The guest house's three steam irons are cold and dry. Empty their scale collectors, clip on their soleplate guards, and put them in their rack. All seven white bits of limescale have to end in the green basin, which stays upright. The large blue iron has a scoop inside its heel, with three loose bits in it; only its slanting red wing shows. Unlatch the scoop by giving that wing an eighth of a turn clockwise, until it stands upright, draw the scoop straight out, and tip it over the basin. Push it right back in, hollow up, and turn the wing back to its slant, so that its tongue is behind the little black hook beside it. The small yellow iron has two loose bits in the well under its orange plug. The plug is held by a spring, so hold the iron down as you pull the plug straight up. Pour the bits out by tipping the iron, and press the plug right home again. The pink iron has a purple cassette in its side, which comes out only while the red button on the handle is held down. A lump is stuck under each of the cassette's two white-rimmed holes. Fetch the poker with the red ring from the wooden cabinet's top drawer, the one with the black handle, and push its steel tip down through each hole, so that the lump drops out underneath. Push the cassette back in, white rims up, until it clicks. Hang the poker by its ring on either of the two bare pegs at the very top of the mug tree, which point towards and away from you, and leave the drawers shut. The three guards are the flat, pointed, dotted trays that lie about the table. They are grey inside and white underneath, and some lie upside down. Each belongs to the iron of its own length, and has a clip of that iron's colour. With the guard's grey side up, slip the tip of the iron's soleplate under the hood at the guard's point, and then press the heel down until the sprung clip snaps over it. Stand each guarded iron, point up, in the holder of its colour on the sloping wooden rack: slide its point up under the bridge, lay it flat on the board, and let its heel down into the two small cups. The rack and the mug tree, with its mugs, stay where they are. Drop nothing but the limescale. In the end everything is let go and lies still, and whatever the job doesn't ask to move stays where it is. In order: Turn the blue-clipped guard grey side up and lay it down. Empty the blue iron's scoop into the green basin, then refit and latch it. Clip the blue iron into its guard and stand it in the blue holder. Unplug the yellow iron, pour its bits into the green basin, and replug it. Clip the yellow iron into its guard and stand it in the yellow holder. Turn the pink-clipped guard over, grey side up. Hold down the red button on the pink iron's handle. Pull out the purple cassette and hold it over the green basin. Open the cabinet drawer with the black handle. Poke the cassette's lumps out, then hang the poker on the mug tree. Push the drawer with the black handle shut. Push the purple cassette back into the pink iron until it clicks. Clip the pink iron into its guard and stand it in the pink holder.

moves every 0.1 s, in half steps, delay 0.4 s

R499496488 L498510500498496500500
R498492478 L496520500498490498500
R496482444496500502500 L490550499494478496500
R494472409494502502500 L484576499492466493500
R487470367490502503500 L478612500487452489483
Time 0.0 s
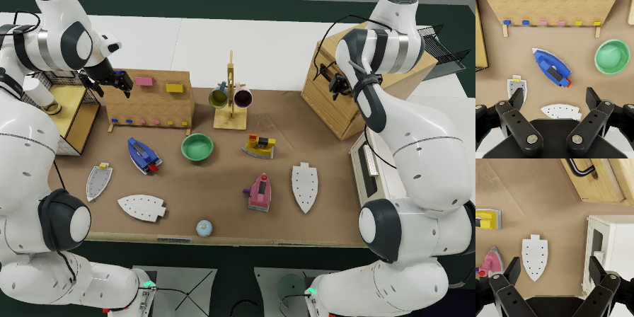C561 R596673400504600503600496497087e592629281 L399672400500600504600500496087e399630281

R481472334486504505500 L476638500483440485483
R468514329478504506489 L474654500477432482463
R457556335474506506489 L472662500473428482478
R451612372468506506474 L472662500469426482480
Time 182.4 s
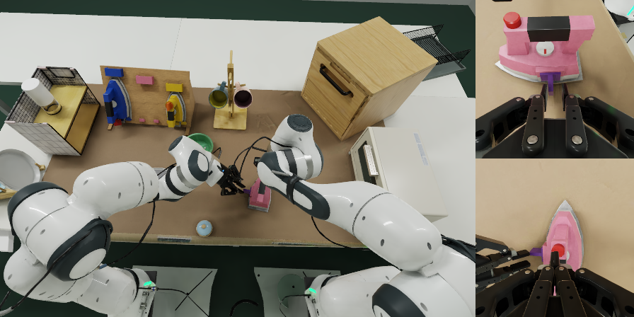C561 R529729356484599503596517479000e588625251 L509749347565574484476500403023e414631279

L495510510500492502500
L496508504
L494504502
L496502500
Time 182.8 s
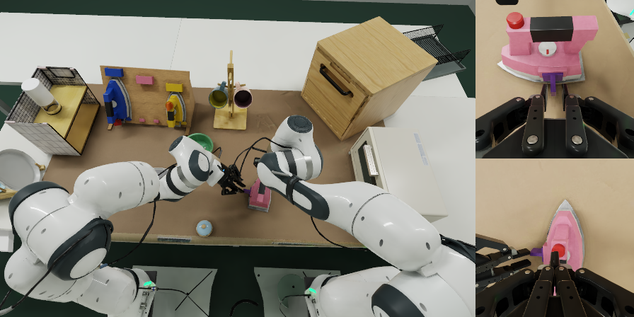C561 R529730356483599503596517479000e587625251 L509749348566574485477501403023e414631279

L496500500
L496498498
L496498498
L496500498
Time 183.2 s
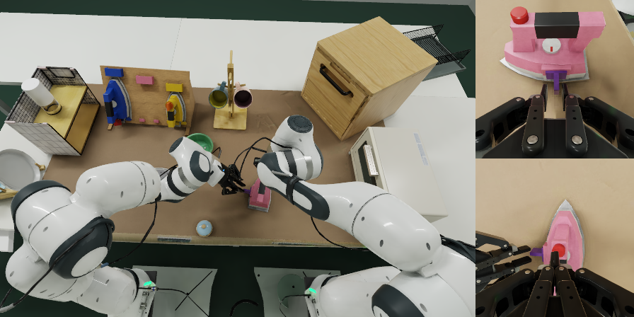C561 R529729356483599503596517479000e587625251 L509750349565574487479501402023e415631280

L496500498
L496498496
L498498498
L498498498
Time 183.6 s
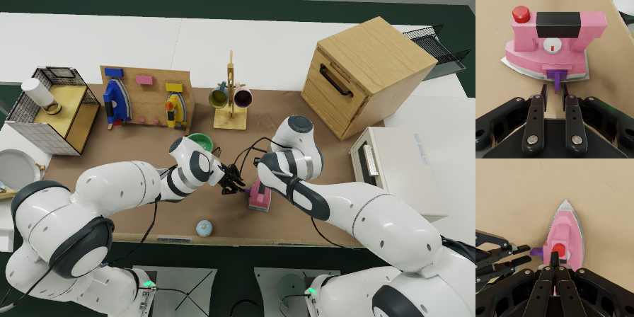C561 R529729356483598503596517480000e587625251 L509750349565574487480501402023e415631280

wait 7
R502506500 L504504496
R502512500 L510510495
R502520500 L518522495
R500526502 L526530496
R498522506 L524528500
R497526508 L526532502
R495528508 L528532506
R493526510 L528528508
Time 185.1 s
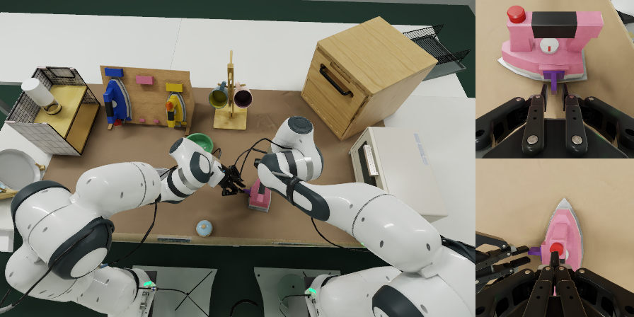C561 R530731355483599503596517479000e587625251 L510751348565575487479500402023e415631280

R493528510 L525524510
R491528509 L525520512
R491528507 L527516512
R491530507 L527516514
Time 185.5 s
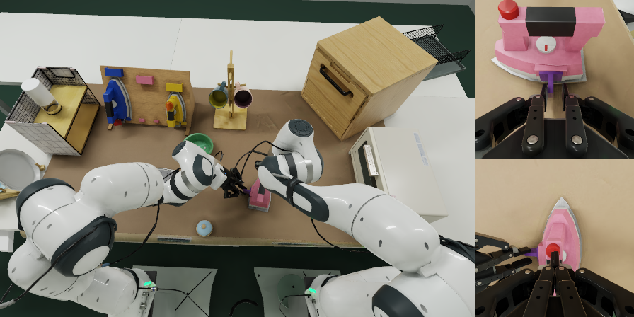C561 R531733354483599503596517479000e587625251 L511753346565575486480499402023e416632281

R492532505 L525514514
R492534505 L525512514
R492532505 L523512514
R492532505 L523512514
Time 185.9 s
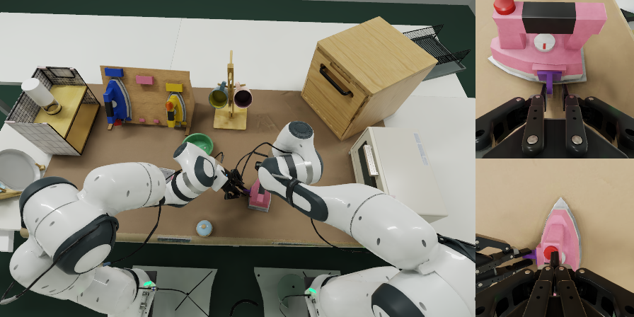C561 R531735354483599503596517479000e587625251 L511755346564575486480499402023e416632282

R492532503 L523512514
R492532503 L519512511
R492532503 L513508509
R492532503 L506504506
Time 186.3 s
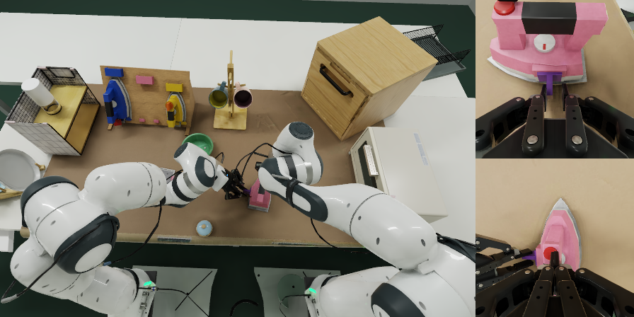C561 R531735354483598503596517479000e587625251 L512755346564575486480499402023e417632283

R492532503 L500500504
R492532503
R492532503 L500496498
R492532503 L498496498
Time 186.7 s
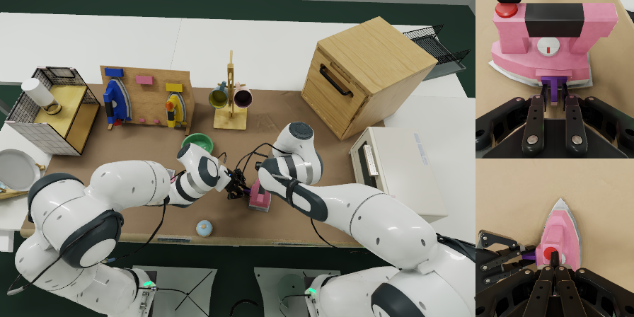C561 R531735354483598503596517479000e587625251 L515757347565575487480500402023e418634285

R492532503 L498496498
R492532503 L498496498
R492532503 L498496498
R492532503 L498496498
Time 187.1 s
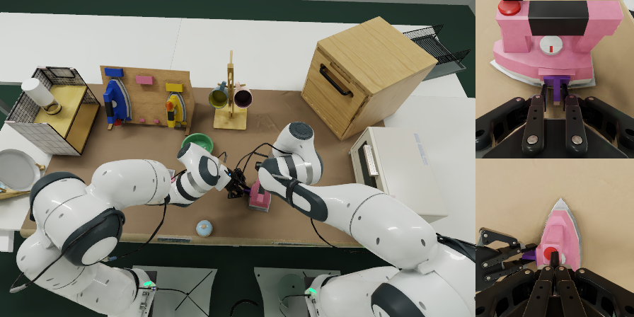C561 R531735354483598503596517479000e587625251 L515757348565575487480501402023e418634286

R492532503 L498496498
R492532503 L498496498
R492532503 L498496498
R492532503 L498496498
R492532503 L498496498
R492532503 L498496496
R492532503 L498498496
R492532503 L498500496
R492532503 L498500496
R492532503 L498500496
R492532503 L498500496
R492532503 L498500496498500500476
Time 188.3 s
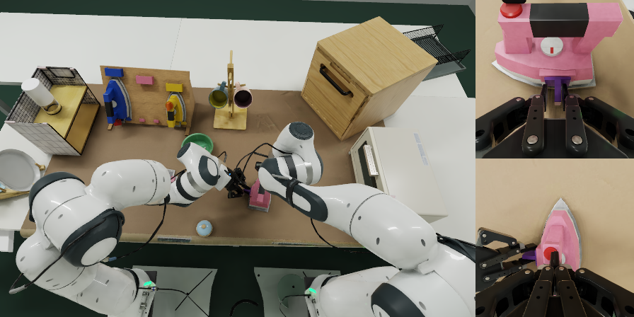C561 R531735354483598503596517479000e587625251 L515757348565575487480501402023e418634286

R492532503 L498500496498500500476
R492532503 L498500496498500500477
R492532501 L500500498500500500491
R492532501 L500502498500500500491
R492532501 L500502498500500500491
R492532501
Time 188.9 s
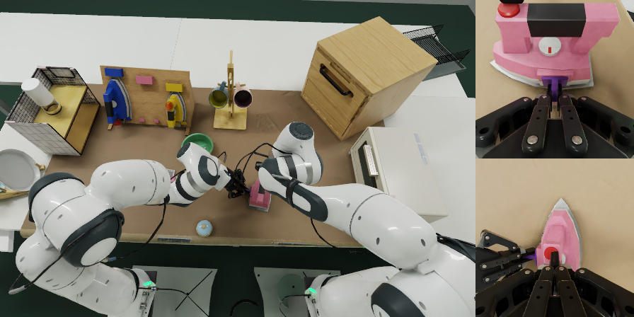C561 R531735355483598504596518479000e587625251 L515756348566574487480501402009e418634285

R492532501
R492532501
R492532501
R492532501 L492502499
R492532501 L486502501
R492532501 L476502504
R492532501 L468502506
R492532501 L455502509
R492532501 L447502512
R492532501 L441500514
R492532501 L439500516
R492532501 L439500516
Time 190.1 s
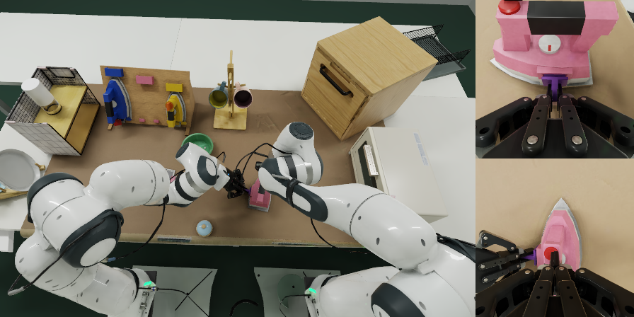C561 R531735355483598504596518479000e587625251 L513757348566574487481500402009e418633285

R492532501 L439498516
R492532501 L441498516
R492532501 L445498516
R492532501 L453498515
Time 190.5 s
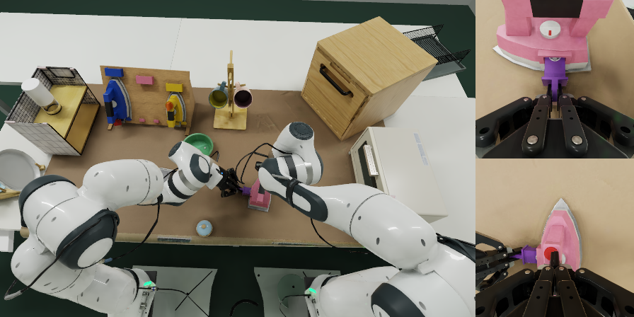C561 R531735355483598504596518479000e587625251 L507757349566574487481500402009e416632284

R492532501 L459498513
R492532501 L463498514
R492532501 L463500512
R492532501 L465500512
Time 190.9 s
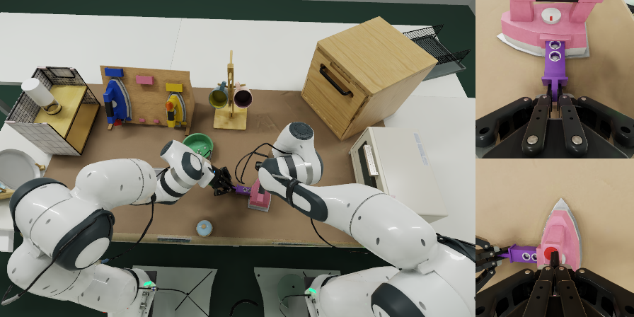C561 R531735355483598504596518479000e587625251 L501757350567574487481500402009e414632282

R492532501 L467500510
R492532501 L469500510
R492532501 L469500510
R492532501 L473500508
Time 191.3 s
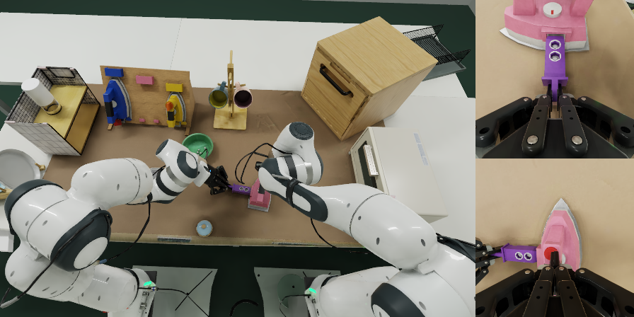C561 R531735355483598504596518479000e587625251 L497756352567573487482500402009e413631282

R492532501 L477500508
R492532501 L480500507
R492532501 L481502507
R492532501 L483502507
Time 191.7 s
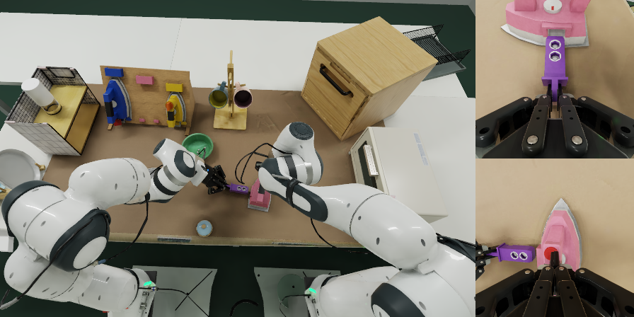C561 R531735355483598504596518479000e587625251 L494756352567573487482500402009e412631281

R492532501 L483502507
R492532501 L485500507
R492532501 L492500505
R492532501 L498500502
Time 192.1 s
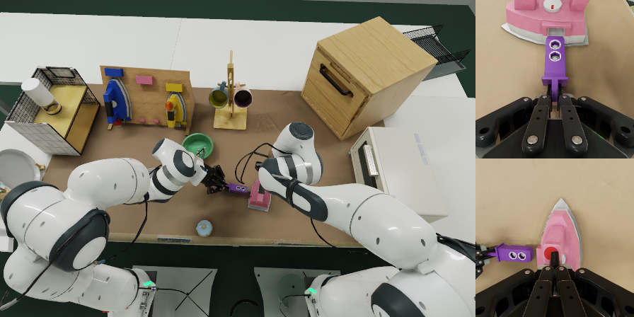C561 R531735355483598504596518479000e587625251 L494756352567573487481500402009e412631281

R492532501 L502500500
R492532501
R492532501
R494522502498498498514 L502488500
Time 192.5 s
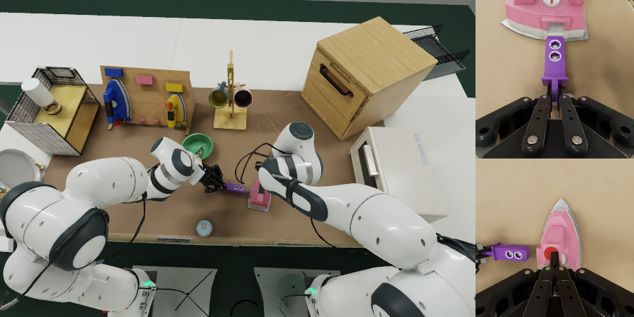C561 R531735355483598504596518479000e587625251 L491757353566574487480500402009e411631281

R494510502 L500478500
R496480500500500500514 L496452502
R498450498 L490428503
R515426519500494496505 L473414518498490500491
R531412540501490492505 L458410533498484500491
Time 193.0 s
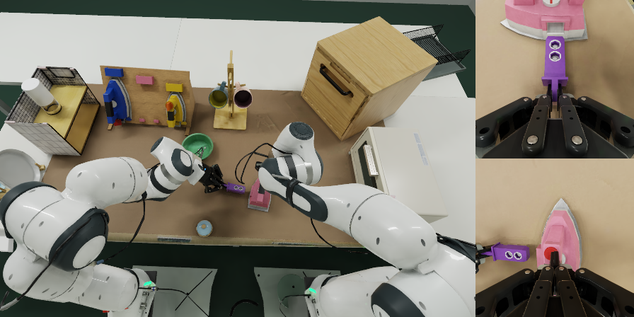C561 R531735355483598504596518479000e587625251 L491756353566574487480501402009e411631281

R561414582503480484505 L428424561498474502491
R582424614503474478500 L404442584498466502491
R593434635504470470500 L389464601496462500491
R592442649502468466500 L384478608496460500491
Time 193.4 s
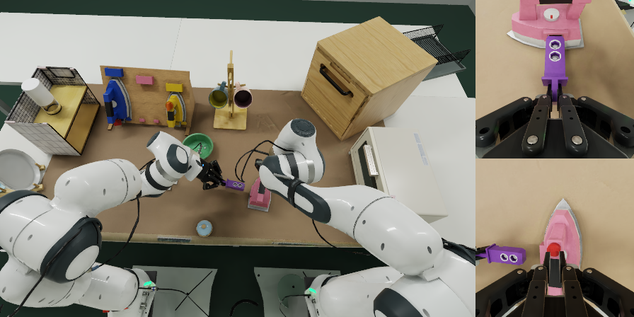C561 R531729355482598504596518481017e588625249 L490747354566574487479502402009e409629275

R588448654503468462514 L390494611496460500491
R585450658503466458514 L398504611496460498491
R585448660505468456524 L411518606496464498491
R587446660505468452513 L419530605496466500491
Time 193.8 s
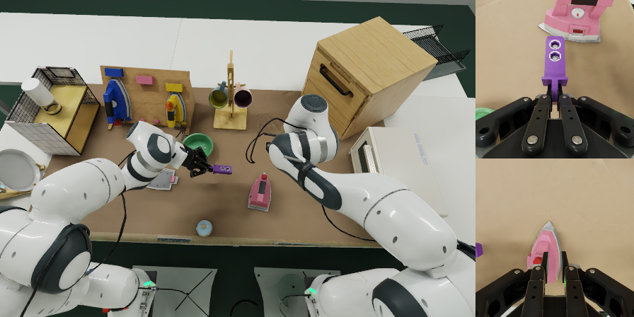C561 R543716369491599508599509493019e588625253 L475738366567574499495503400009e406628269

R587444660505468450510 L435536598496468500491
R589442662506468448500 L446540592496472498491
R589442662508470444500 L460536581496476498491
R589442664508472442500 L469532572498478498491
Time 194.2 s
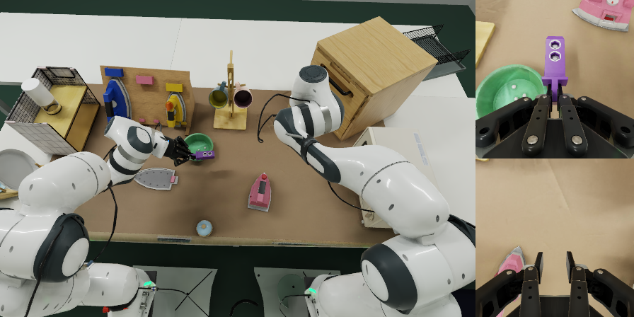C561 R556708386506599512599493508033e587625264 L459737378567574509510503401009e403628271

R587442664508472438500 L480526561498482498491
R585442664508474436500 L488520551498484496491
R578454654508478440500 L497514542498486496491
R571466641506480446500 L502510534500488496491
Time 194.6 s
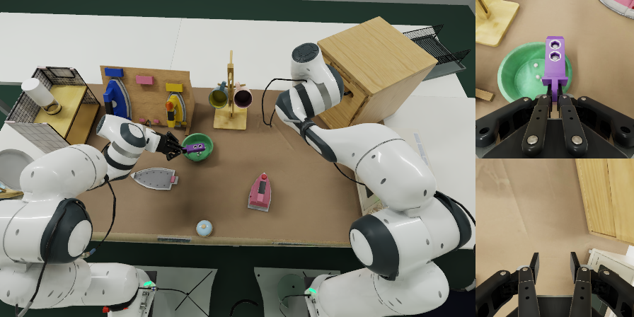C561 R572696409531593521590464525043e585629279 L447741389565575516522502403009e402629278

R551494608505488462500 L504510530500490498491
R535514581504492476500 L504508528500490498491
R516520557503496486500 L504510528500492498491
R505516546503496490500 L506510526500492498491
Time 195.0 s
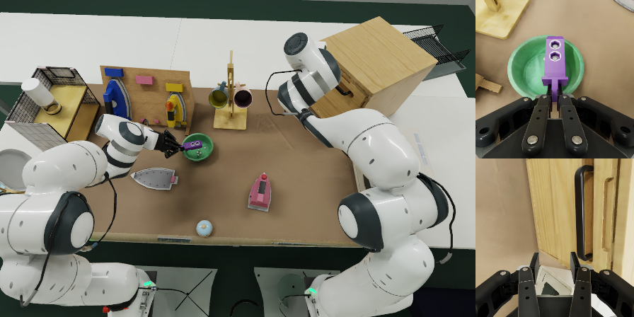C561 R587688429553579531572439533043e584635292 L445743392564574518526501403008e401630281

R495508538505494492500 L506510522500494498491
R492502536504494494500 L507508517
R490500531504494494500 L507504511
R490500531504496494500 L506500504
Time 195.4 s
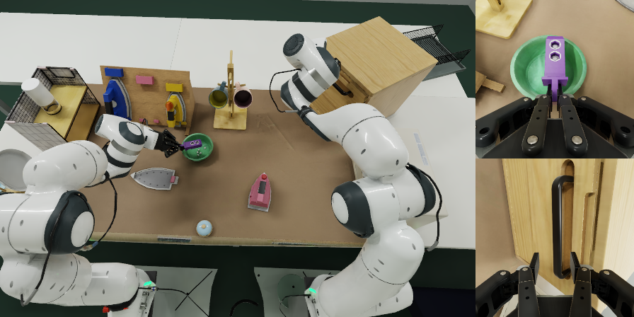C561 R595689437560573532564432535043e583639299 L444743393564574520528501404008e401630282

R490502531504496494500
R490504529504496494500
R490504527504496494500 L498498496
R493504520 L498498496
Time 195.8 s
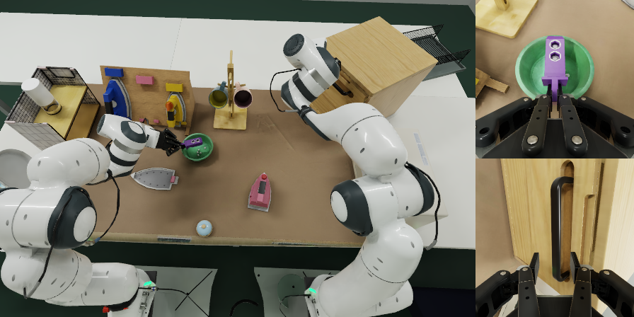C561 R596690438560573532564432536043e583640300 L445744396564574521530501405008e402631284

R495500512 L498498496
R498498504 L498498496
R500496500 L498498496
R502496496 L498498496
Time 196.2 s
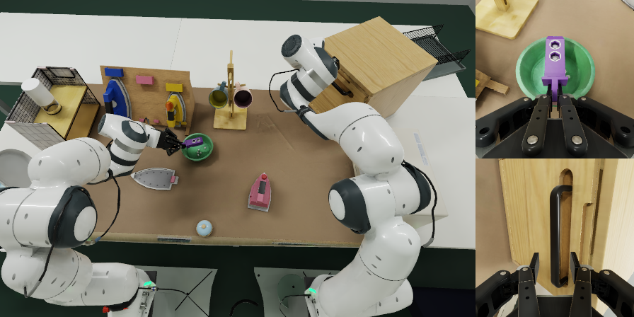C561 R595690440561571534562430536043e583641301 L445744396564574521530501404008e402631285

R502498496 L498498496
R500500494 L498498496
R500502494 L498498496
R500502494 L498498496
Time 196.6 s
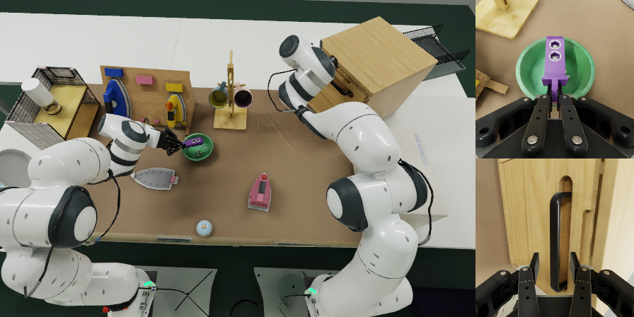C561 R594690442562570535561429536043e582642302 L445744396564574521530501404008e402631285

R500502494 L498498496
R500502494 L498498496
R500502494 L498500496
R500502494 L498500496
R500500496 L498502496
R500500496
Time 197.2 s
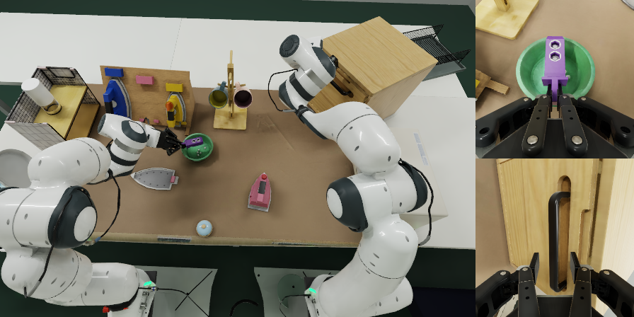C561 R594690442562570535561429535043e582642302 L445744396564574521530501405008e402631284

R500498496
R500498496
hold
hold
hold
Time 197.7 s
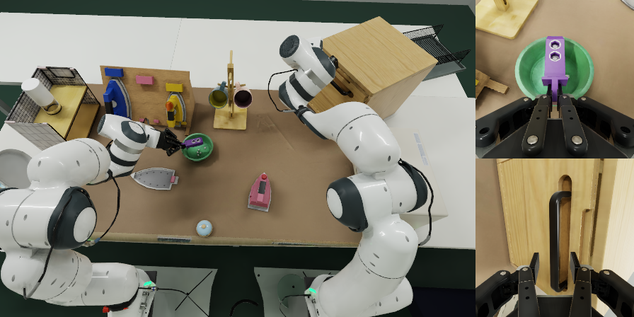C561 R594690442562570535561429535043e582642302 L445744396564574521530501405008e402631284

hold
hold
hold
R504506504
